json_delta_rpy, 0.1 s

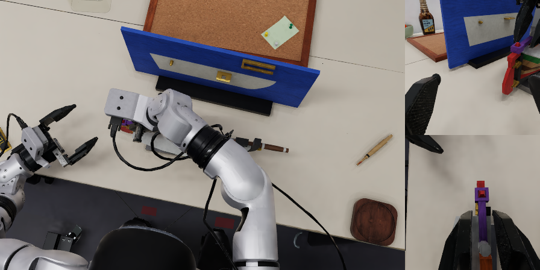R 305 131 105, 0 55 -84, 100 1 1, 20. L 284 240 89, 75 -66 0, -66 -75 -1, 81. Camera 82 -54 940, 26 5 -96, 20 -98 0

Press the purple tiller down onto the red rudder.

{"right": {"position": {"x": -0.1, "y": -3.2, "z": 4.7}, "grip": 0.25}, "left": {"grip": 1.00}}
